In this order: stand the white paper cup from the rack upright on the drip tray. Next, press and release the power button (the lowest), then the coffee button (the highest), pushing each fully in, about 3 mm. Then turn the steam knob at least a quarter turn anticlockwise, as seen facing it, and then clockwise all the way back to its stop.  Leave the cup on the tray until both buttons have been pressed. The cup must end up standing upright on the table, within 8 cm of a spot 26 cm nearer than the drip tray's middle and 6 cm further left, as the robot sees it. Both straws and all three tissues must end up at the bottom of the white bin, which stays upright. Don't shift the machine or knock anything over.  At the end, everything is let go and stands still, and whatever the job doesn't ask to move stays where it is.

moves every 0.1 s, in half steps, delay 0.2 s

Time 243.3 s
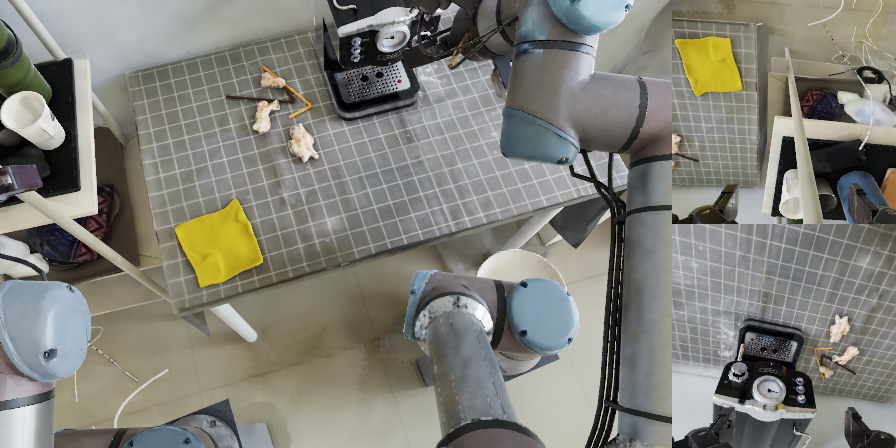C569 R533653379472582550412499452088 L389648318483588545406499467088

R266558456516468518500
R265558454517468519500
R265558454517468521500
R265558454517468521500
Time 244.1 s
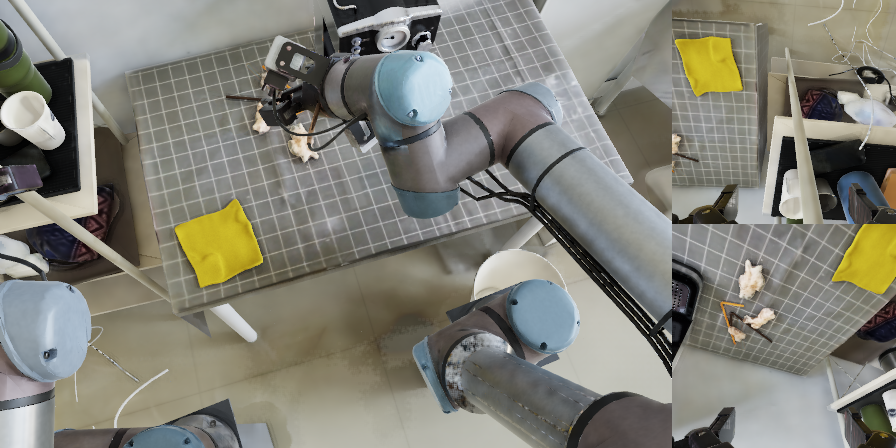C569 R478666371447569549428494430088 L389648318483588545406499467088

R265556455517468519500
R266558461517468521500
R267560465517468521500
R267562479517468521500
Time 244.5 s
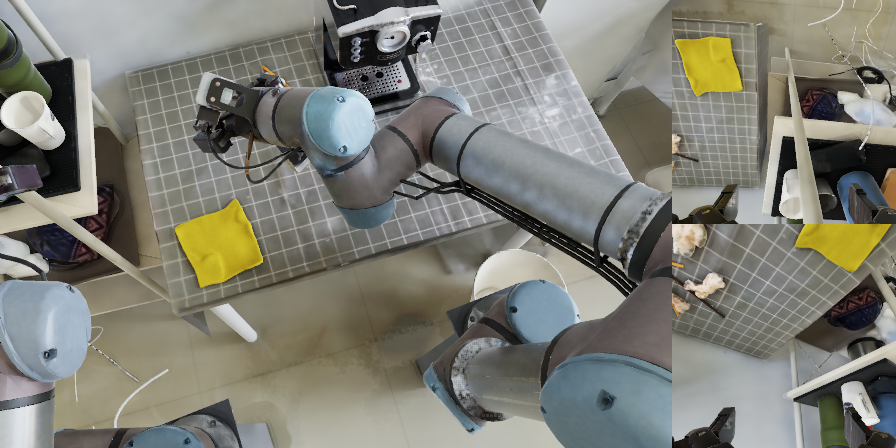C569 R446674365434560545440494420088 L389648318483588545406499467088

R266566489517468519500
R270568504517468519500
R277568519517468519500
R302564526515472516500
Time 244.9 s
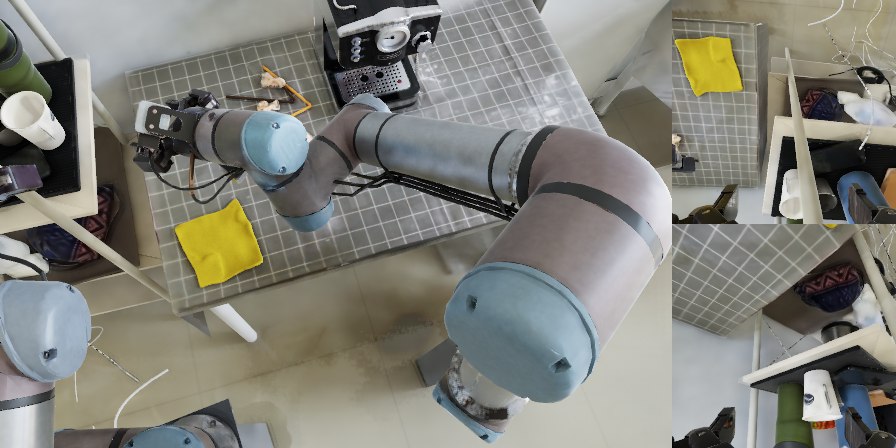C569 R418681363424551539452496412088 L389648318483588545406499467088

R325558533513474515500
R367546528510480511500
R400534524507486508500
R437522517506490507500
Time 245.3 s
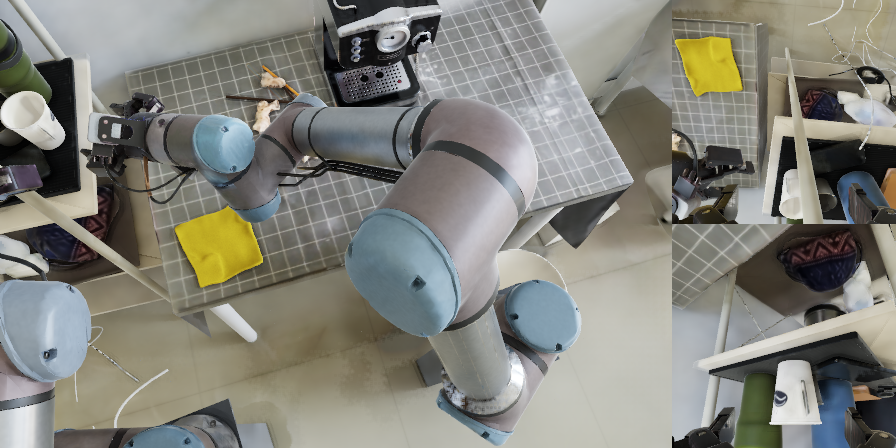C569 R393689366416543533463498407088 L389648318483588545406499467088

R463514509503494504500
R478506505
R488504501
R493500501
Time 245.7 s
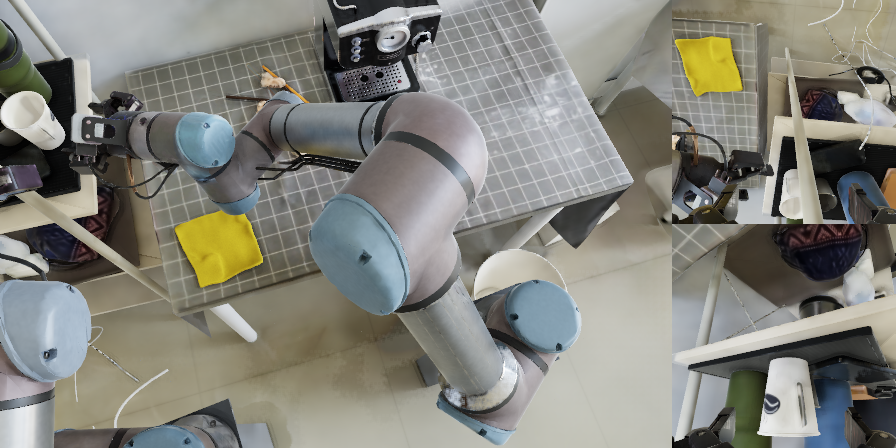C569 R384692368413540530467500405088 L389648318483588545406499467088

R496500500
hold
hold
hold
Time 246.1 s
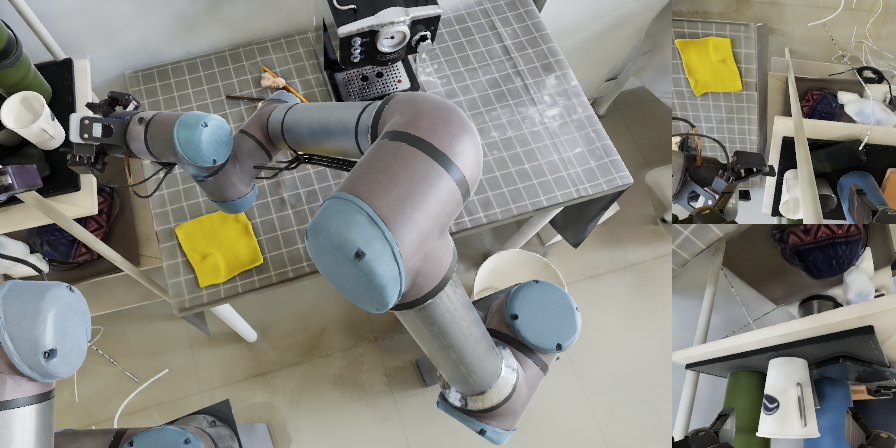C569 R383693368413540529468500405088 L389648318483588545406499467088

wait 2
R489506504
R479512508
R456520514
R440528520
R427530523
R422530525
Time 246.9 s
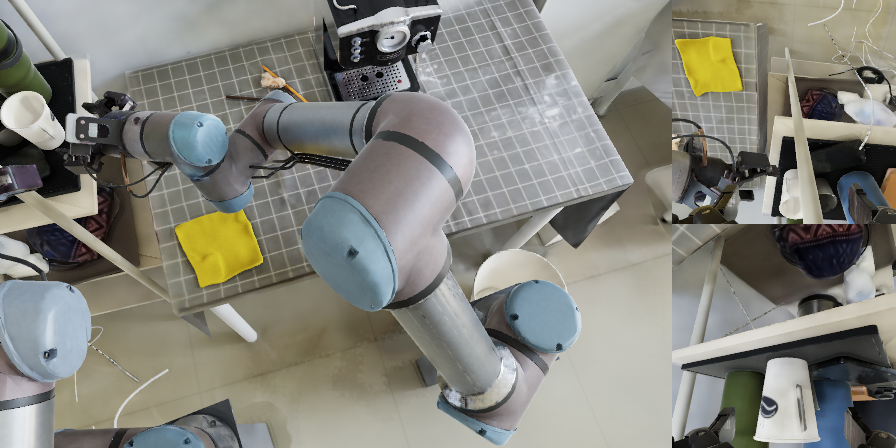C569 R380694369413540529468500405088 L389648318483588545406499467088

R424526526
R425522527
R428518526
R431514525
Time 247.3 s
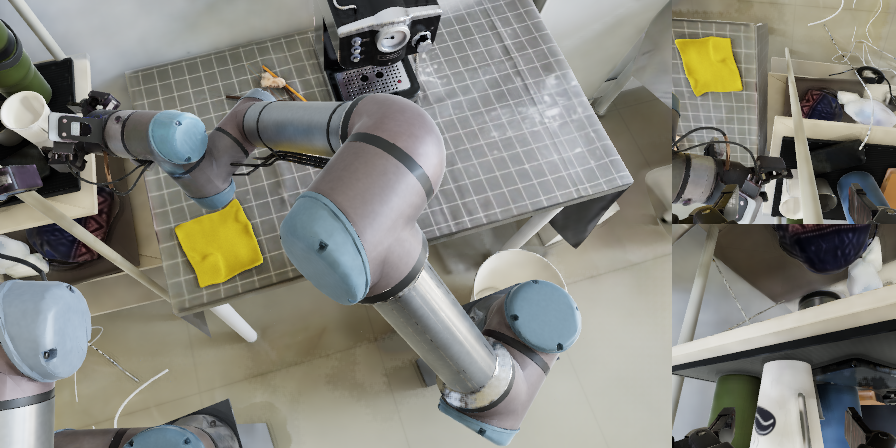C569 R371697372413540529468500405088 L389648318483588545406499467088

R439512522
R447510519
R463506513
R476504509
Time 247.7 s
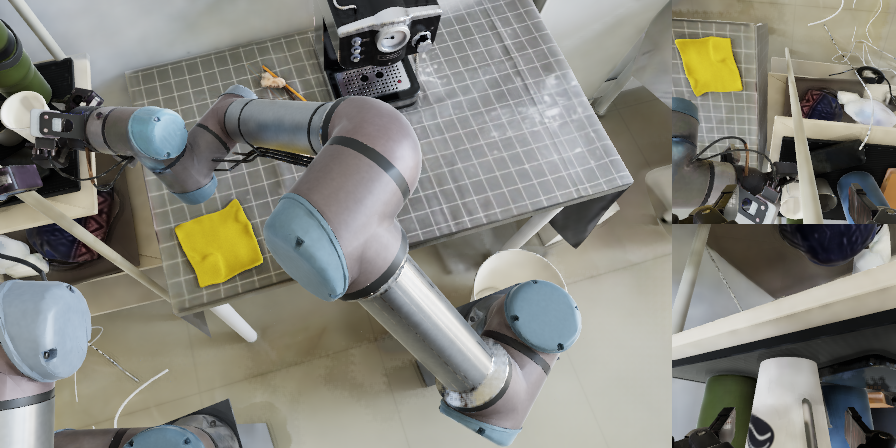C569 R363699375413540529468500405088 L389648318483588545406499467088

R487502505
R494502504
hold
hold
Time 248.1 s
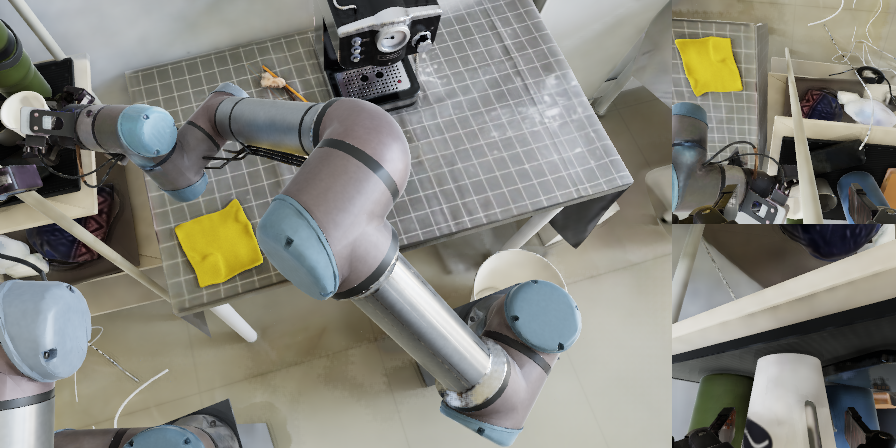C569 R359700376413540529468500405088 L389648318483588545406499467088

hold
hold
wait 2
R503500499500500500460
R503498499500500500460
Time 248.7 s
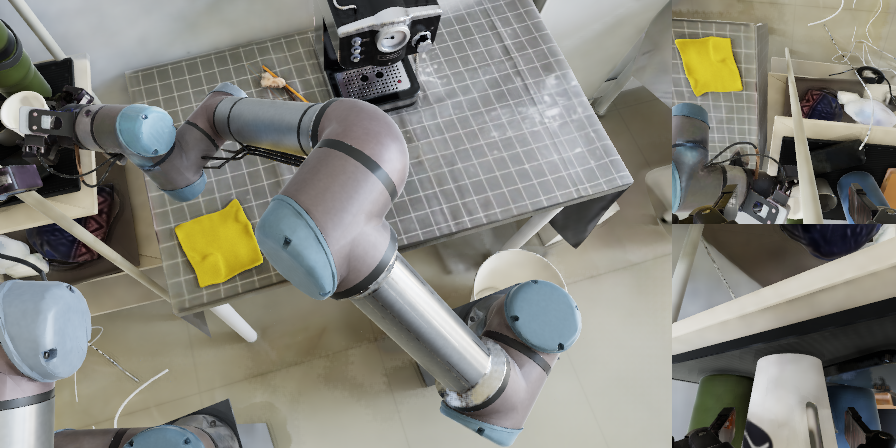C569 R359700376413540529468500405088 L389648318483588545406499467088

R500496500502500501460
R500494500
R500496500502500501460
R500498500500500500460
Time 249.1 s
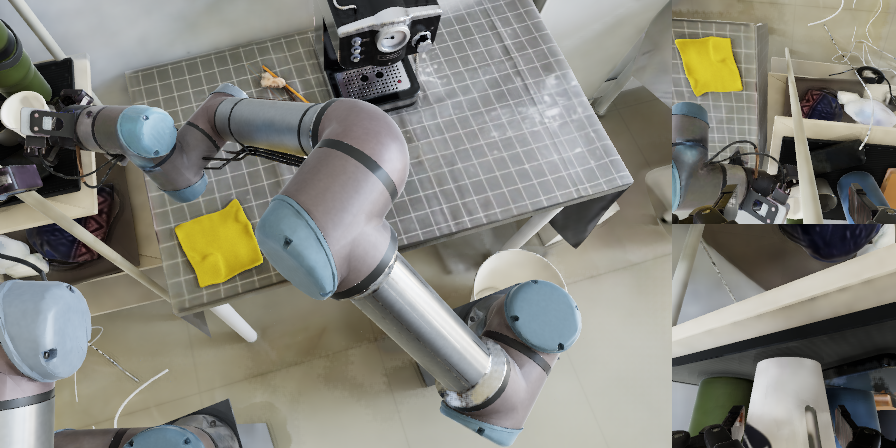C569 R359700376413540529468500405071 L389648318483588545406499467088

R500498500500500500460
R500500500500500500460
hold
hold
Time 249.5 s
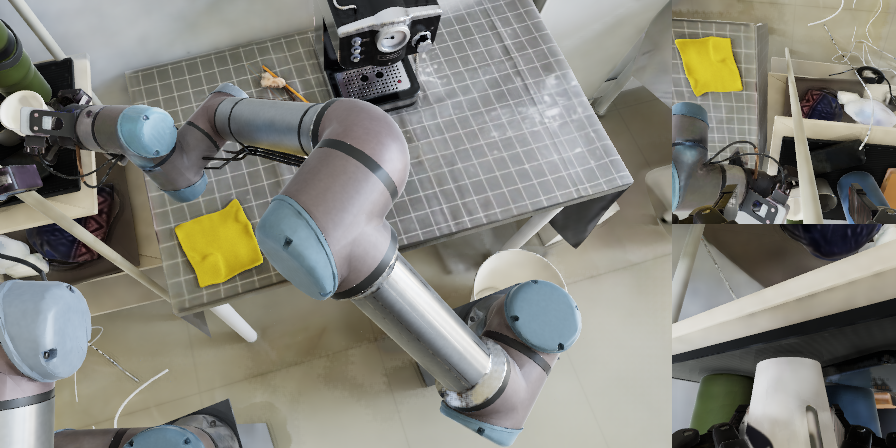C569 R359700376413539529468500405067 L389648318483588545406499467088

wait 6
R505488498
R511476496
R542468487500502500490
R571462476500504500490
R619468463500508500490
R655474452500510500490
R690486459500518500490
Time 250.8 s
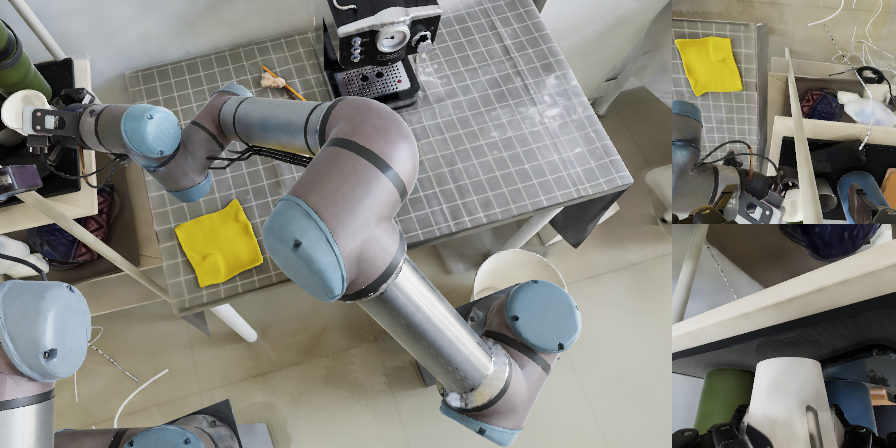C569 R363697374413540530468500405067 L389648318483588545406499467088

R712498467499524502490
R725516491499534502490
R730530513499540502490
R730542533500548500490
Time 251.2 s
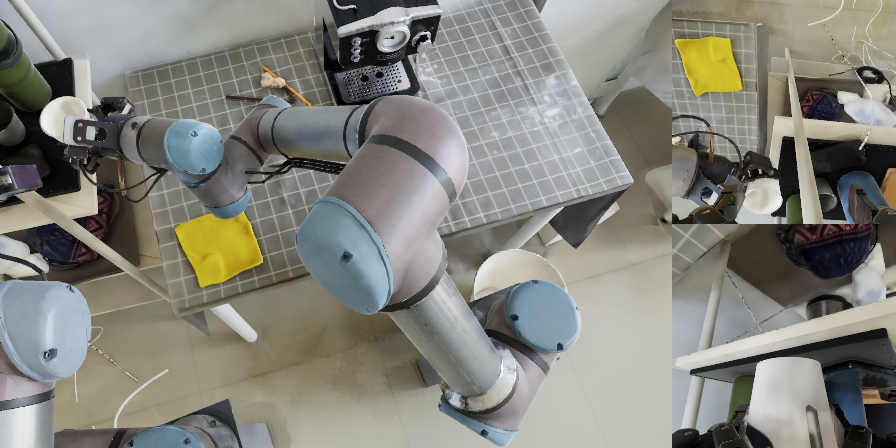C569 R384695370415540535461500408067 L389648318483588545406499467088

R729550548500552500490
R728556556500554500490
R727558563502554501490
R728560565502556501490
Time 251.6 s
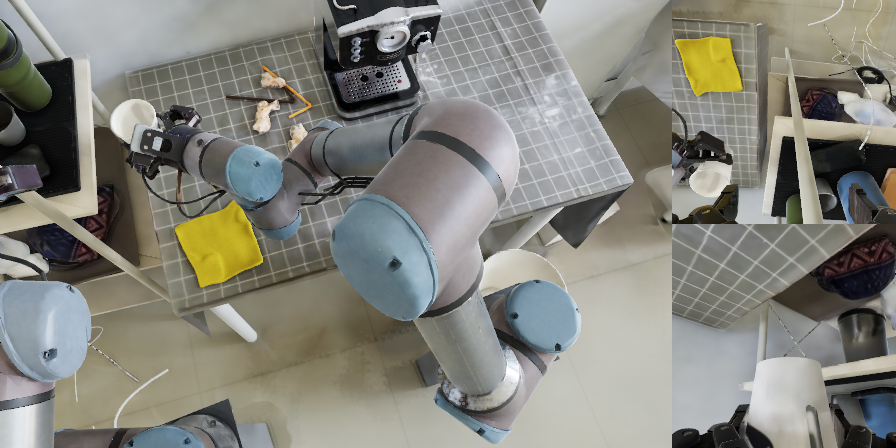C569 R412700373423540550445500417067 L389648318483588545406499467088

R728560565502556501490
R728560565500556500490
R729560564499556502490
R729560564499556502490
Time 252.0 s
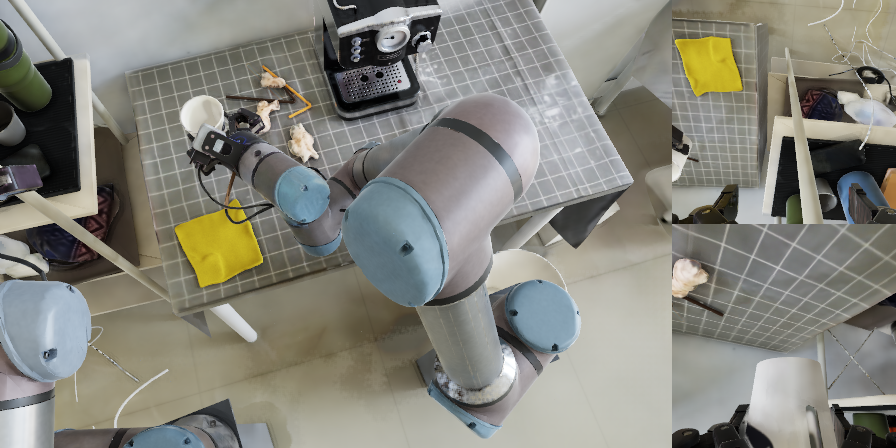C569 R436707380435540565429500429067 L389648318483588545406499467088

R727562563499556502490
R727562563500556500490
R727562563500556500490
R718560567500554500490
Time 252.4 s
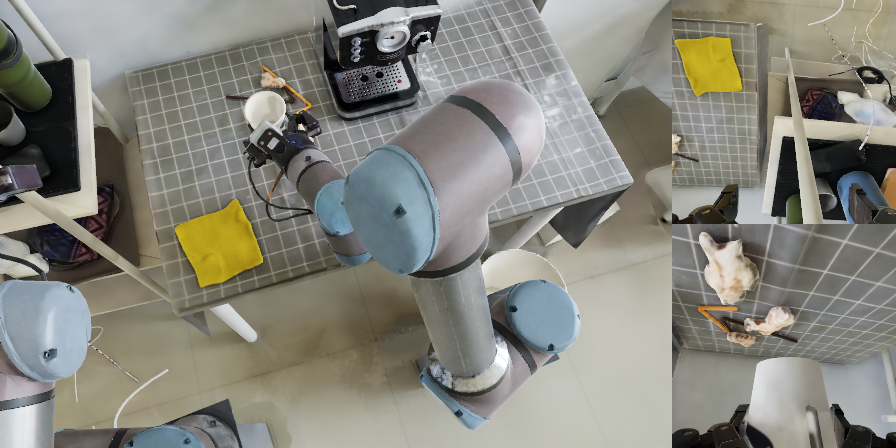C569 R463714388452540578415500448067 L389648318483588545406499467088

R707558571500552500490
R680550583500546500490
R655542593500540500490
R621532599500532500490
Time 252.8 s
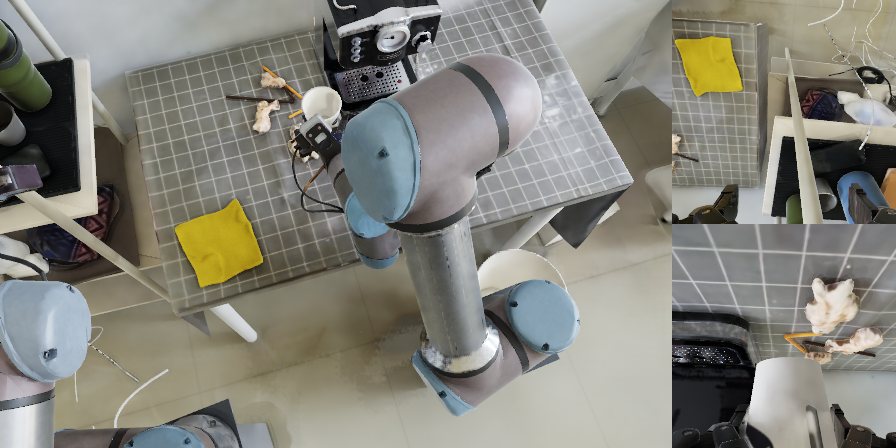C569 R493723397473540588404500471067 L389648318483588545406499467088

R597524603500526500490
R570516604502518501490
R553512604500514500490
R542510604500512500490
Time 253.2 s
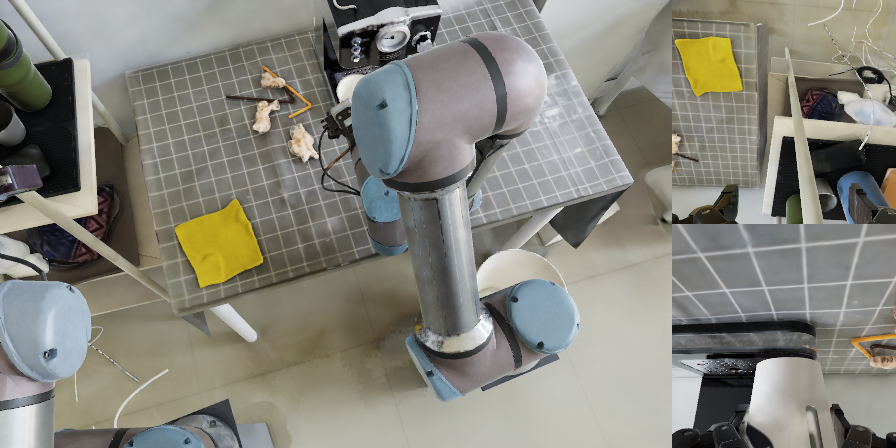C569 R509727409487540591401500485067 L389648318483588545406499467088

R535508603500510500490
R528510595500508500490
R525512587500506500490
R517514568
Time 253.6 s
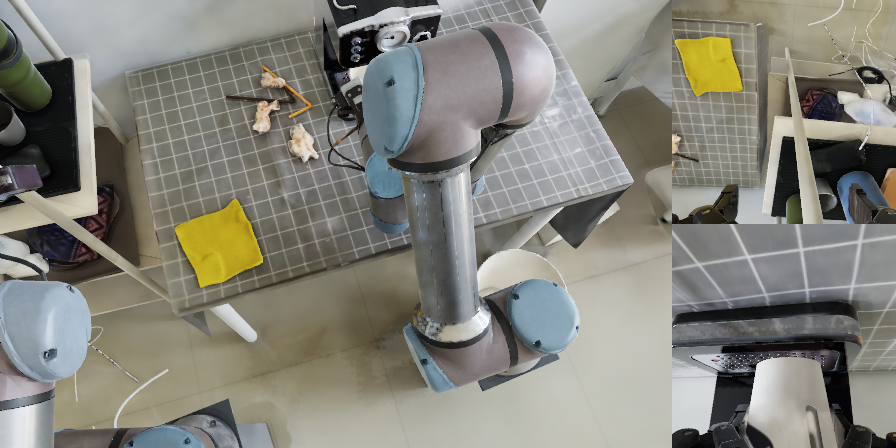C569 R514728421492539592400500491067 L389648318483588545406499467088

R512516550
R507514532
R502510519
R502506510
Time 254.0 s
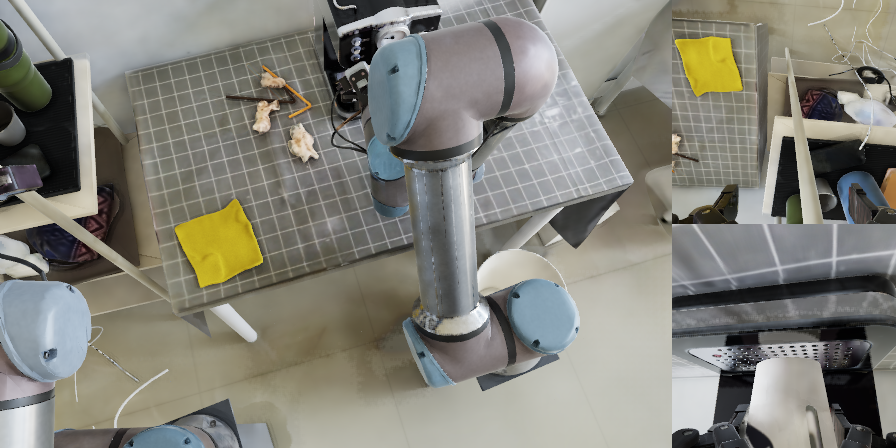C569 R517730430493539592400500493067 L389648318483588545406499467088

R500504504
hold
hold
hold
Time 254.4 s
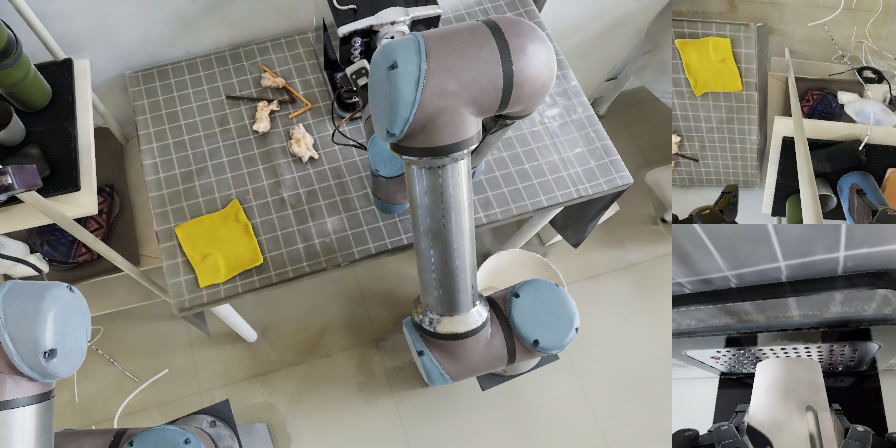C569 R517731431494539592400500493067 L389648318483588545406499467088

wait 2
R500498500500502500521
R500498500500502500521
R501498498500502500521
R500500496500500500521
R500496480500500500518
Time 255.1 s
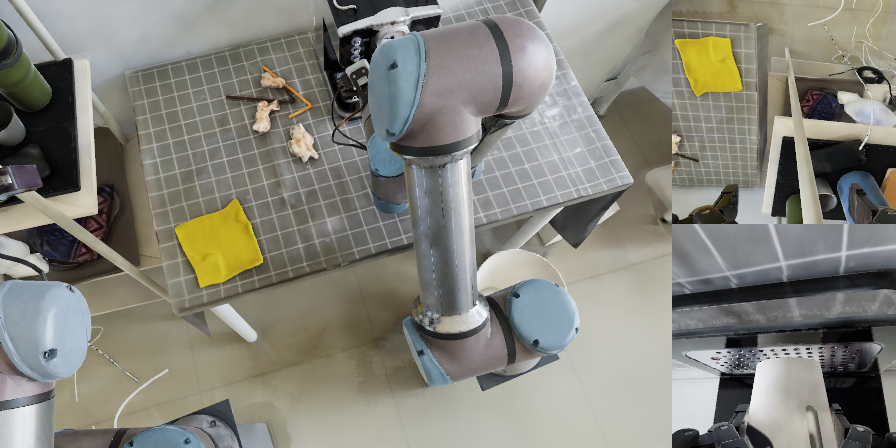C569 R517731431494539592400500493067 L389648318483588545406499467088

R501492465
R504486431
R506480403
R504466378502498501500
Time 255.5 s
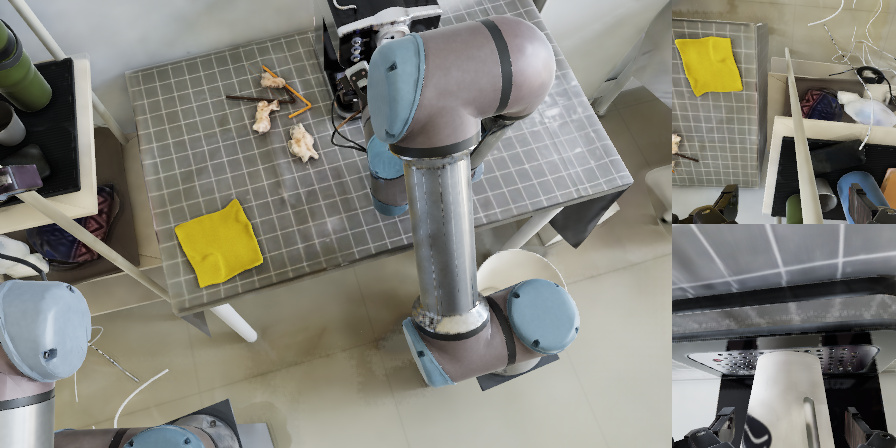C569 R517731429494540592400500494088 L389648318483588545406499467088

R501454361504496502500
R486420361512488503500
R473390366518480504500
R464376388522476504500
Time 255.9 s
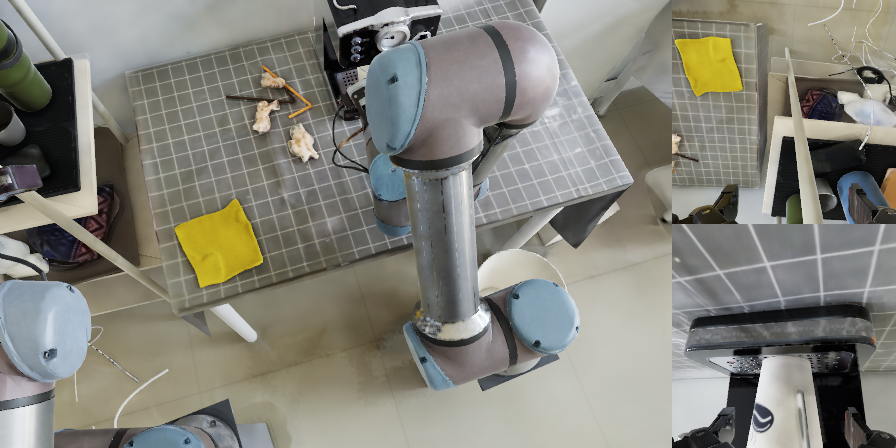C569 R518727416493539592400500493088 L389648318483588545406499467088

R460372406523474502500
R464394430519478502500
R471416449515482501500
R480446466511488501500
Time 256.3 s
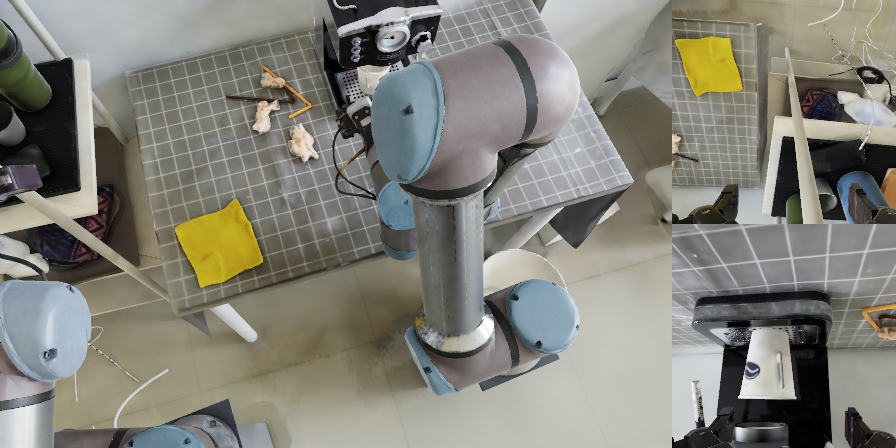C569 R514713402485531594401499484088 L389648318483588545406499467088

R490468480506494501500
R494482488
R496490494
R497494496
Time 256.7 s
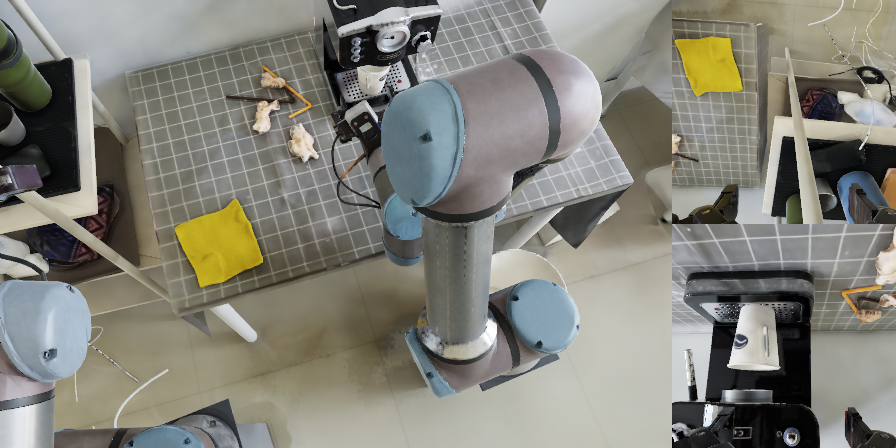C569 R511706398480527594402500479088 L389648318483588545406499467088

hold
hold
hold
hold
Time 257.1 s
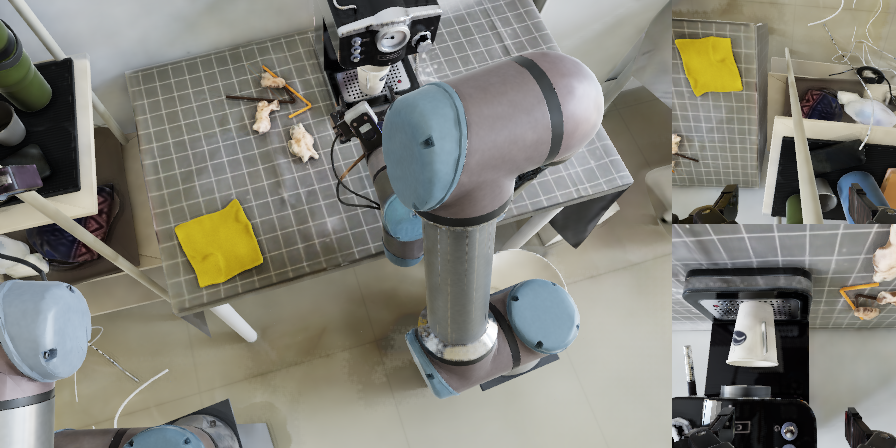C569 R511705397479526594402500479088 L389648318483588545406499467088

hold
R498498508500498500460
R498494514500498500460
R495488524500498500460
R494484531
R493482534500500500460
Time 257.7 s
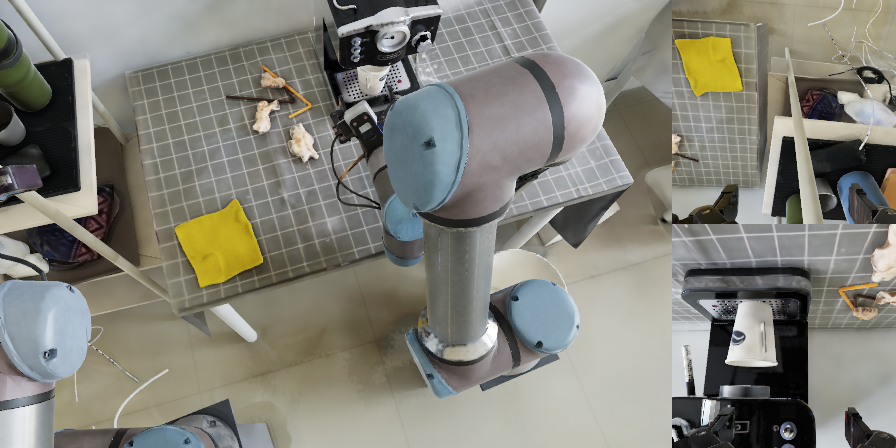C569 R511704397479526594402500478082 L389648318483588545406499467088

R492482536500500500460
R492484536500500500460
R492486536500500500460
R493488534500500500463
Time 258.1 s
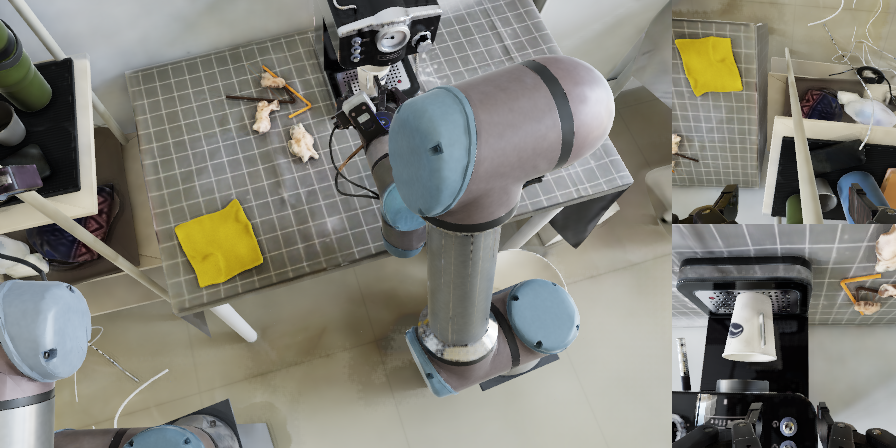C569 R510703401478526594403500478043 L389648318483588545406499467088

R494492532500500500476
R493494530500500500490
R493496528500500500493
R494496522
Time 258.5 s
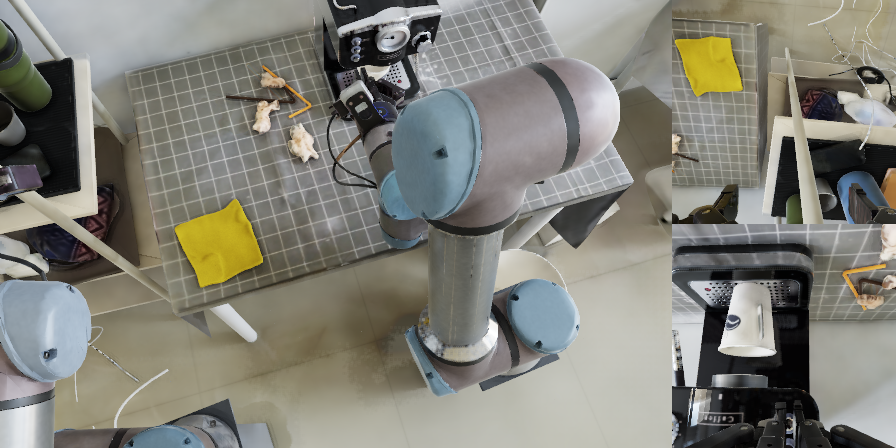C569 R509701405478527594403500478005 L389648318483588545406499467088

R498498514
R499500511
R499500506
R500500504
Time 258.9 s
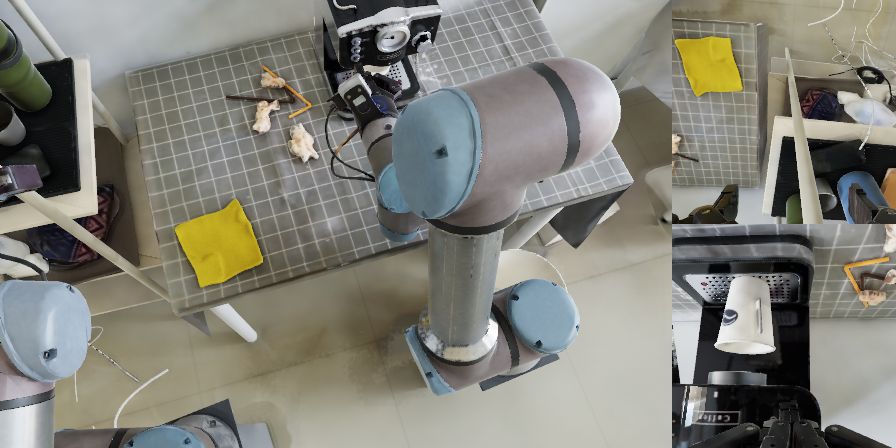C569 R508701407478527594403499478001 L389648318483588545406499467088

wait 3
R501502503
R499502502
R498502504
R498500504
R497500505
R497500505
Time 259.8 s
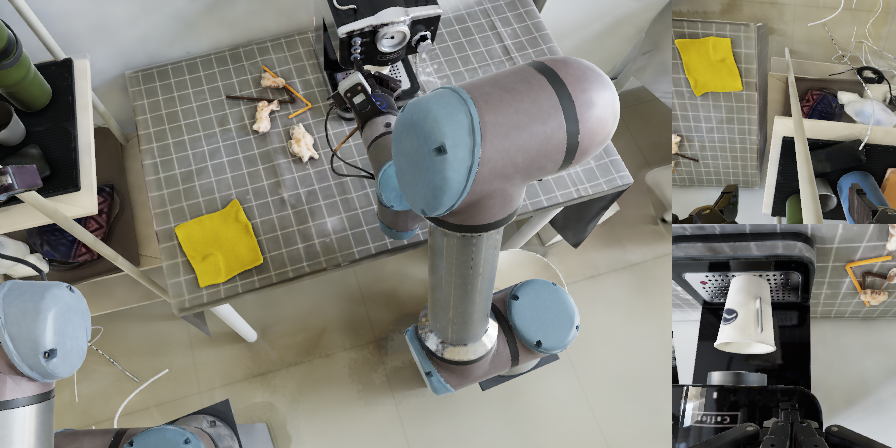C569 R508701408478527594403500478001 L389648318483588545406499467088

R497500505
R497500505
R498500504
R499500506
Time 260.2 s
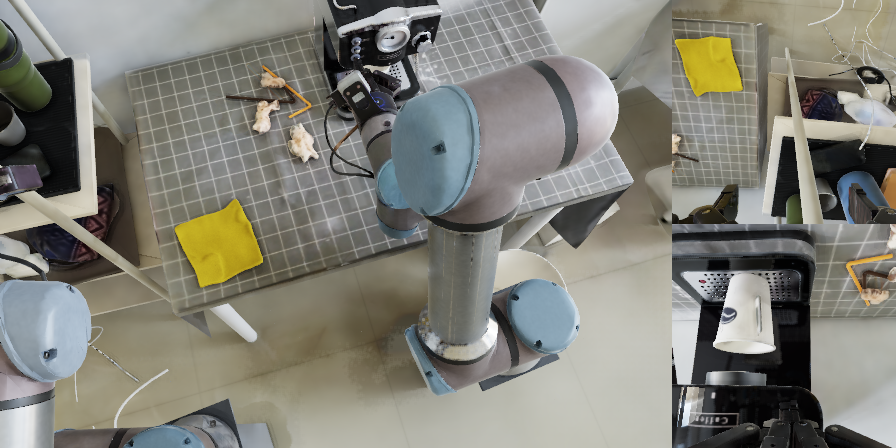C569 R508701409478527594403500478001 L389648318483588545406499467088

R499500506
R499498506
R499498506
R500500500
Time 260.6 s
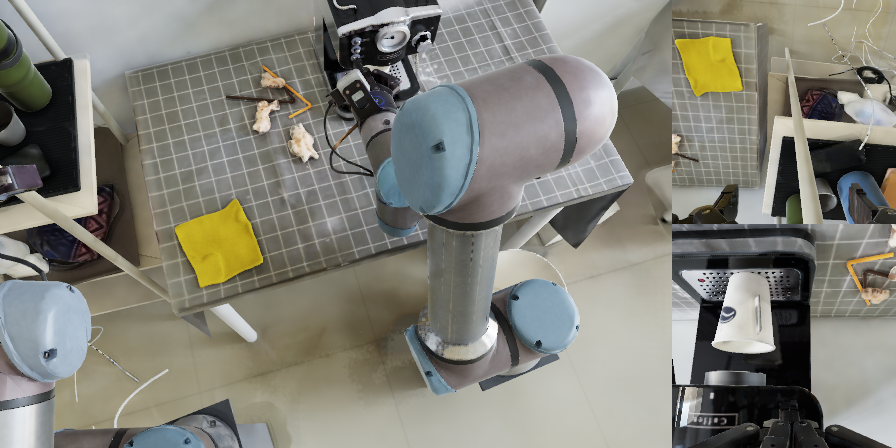C569 R508701410478527594403500478001 L389648318483588545406499467088

R500500500
R501500498
R500500496
R501500494
R501498494
R499498493
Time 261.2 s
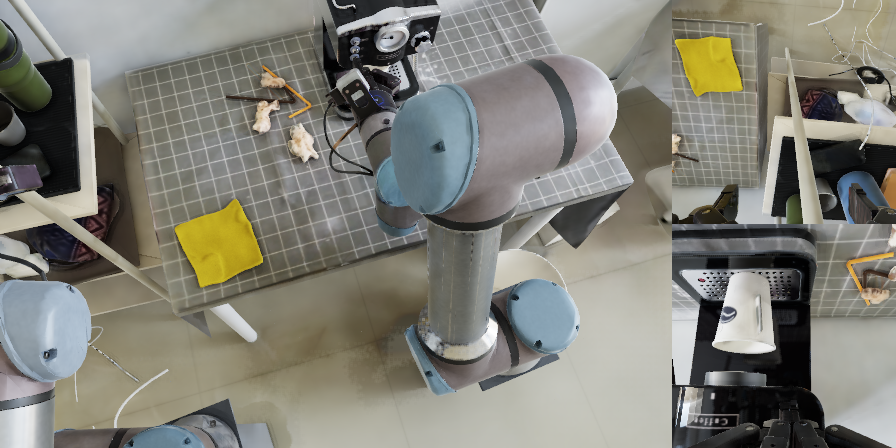C569 R507701410478527594403500478001 L389648318483588545406499467088

R498498495
R500498496
R501496487
R506494478
R507484470
R510474465
R507458470
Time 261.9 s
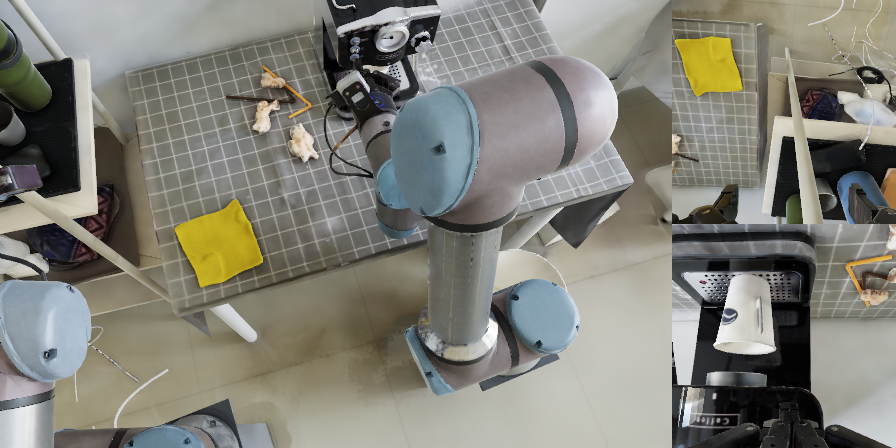C569 R508701409479527594403500478001 L389648318483588545406499467088

R506444478
R502438492
R499436502
R496450509
